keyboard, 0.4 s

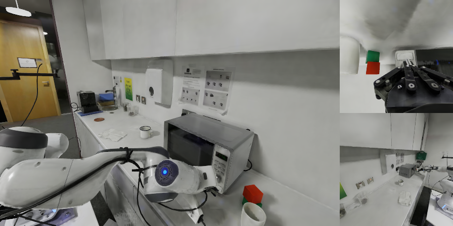R 200 489 482, 60 63 50, -63 -2 78, 0. Camera 571, 1 31 95, 100 -3 0

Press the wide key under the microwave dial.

> d5 f14 w1 i1 l1
